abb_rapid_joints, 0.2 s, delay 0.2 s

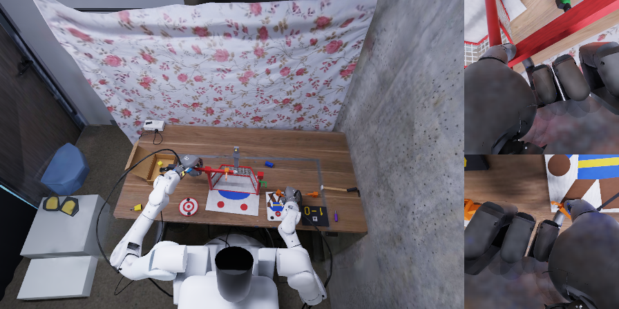R joints -76 -24 -8 -124 -67 -41 37, 472 -285 36, 18 17 -97, -74 68 -2, 4, tips -33 -154 230, -35 -168 231, -13 -139 139, 5 -144 129, 24 -149 124. L joints 60 51 1 -130 34 11 -38, 527 187 235, 15 -26 -95, 99 8 13, 9, tips -50 159 220, -51 176 222, -25 148 130, -6 152 122, 13 163 111. Camera -184 -19 1426, 56 3 -82, 3 -100 -1
T_ROB_R: MoveAbsJ [-75.8,-23.7,-8.4,-124.4,-66.9,-41.5,37.0], vmax, fine, tool0;
T_ROB_R: g_MoveTo 4.4;
T_ROB_R: Set_thumb [-33.5,-154.5,229.7];
T_ROB_R: Set_index [-35.4,-167.7,230.7];
T_ROB_R: Set_middle [-12.9,-138.7,139.4];
T_ROB_R: Set_ring [4.9,-143.6,129.3];
T_ROB_R: Set_little [24.0,-148.7,123.8];
T_ROB_L: MoveAbsJ [59.9,51.3,1.0,-130.0,34.5,11.3,-37.6], vmax, fine, tool0;
T_ROB_L: g_MoveTo 9.1;
T_ROB_L: Set_thumb [-50.1,158.6,220.0];
T_ROB_L: Set_index [-51.4,176.5,222.0];
T_ROB_L: Set_middle [-24.9,147.9,130.1];
T_ROB_L: Set_ring [-5.6,151.8,121.9];
T_ROB_L: Set_little [12.6,162.6,111.0];

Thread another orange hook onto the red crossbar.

T_ROB_R: MoveAbsJ [-73.6,-14.1,-17.3,-122.8,-83.3,-60.9,39.5], vmax, fine, tool0;
T_ROB_R: g_MoveTo 0.0;
T_ROB_R: Set_thumb [-33.5,-154.3,229.9];
T_ROB_R: Set_index [-35.4,-167.6,230.6];
T_ROB_L: g_MoveTo 0.0;
T_ROB_L: Set_thumb [-50.2,158.3,220.1];
T_ROB_L: Set_index [-51.1,175.8,221.7];
T_ROB_L: Set_middle [-24.9,147.9,130.0];
